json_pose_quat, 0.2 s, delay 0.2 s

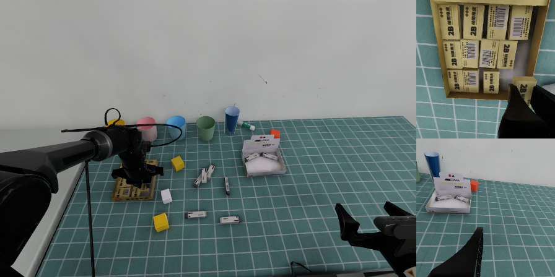R 177 -318 177, 93 -10 -35, -5 -99 15, 100. L 322 241 55, 1 1 -100, 4 -100 -1, 20. Camera 25 49 603, 66 -3 -75, -3 -100 1
{"right": {"position": [0.177, -0.318, 0.177], "rotation": [0.075, 0.821, 0.021, 0.565], "gripper": 0.100}, "left": {"position": [0.322, 0.241, 0.055], "rotation": [0.003, -1.000, -0.022, -0.004], "gripper": 0.020}}

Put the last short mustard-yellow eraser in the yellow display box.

{"right": {"position": [0.177, -0.318, 0.178], "rotation": [0.075, 0.821, 0.022, 0.565]}, "left": {"position": [0.324, 0.248, 0.050], "rotation": [-0.001, -1.000, -0.018, -0.003], "gripper": 0.014}}
